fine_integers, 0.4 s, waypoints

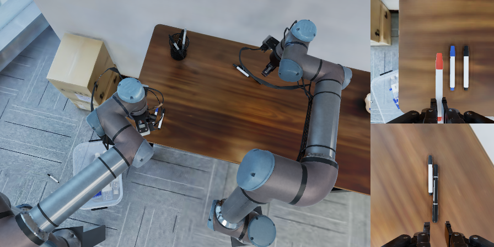R 644 -537 847, 5 4 -100, 66 -75 0, 24. L 470 18 831, 0 0 -100, -32 -95 0, 9. Camera 138 -74 1854, 28 -8 -96, -10 -99 5
64389,-53716,84740,-29146,-11064,-1006,2405,46954,1831,83071,-30983,5117,68,886

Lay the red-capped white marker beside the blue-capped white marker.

64494,-53568,82767,-28904,-10989,-1778,2421,47698,1063,81424,-30989,5033,77,0
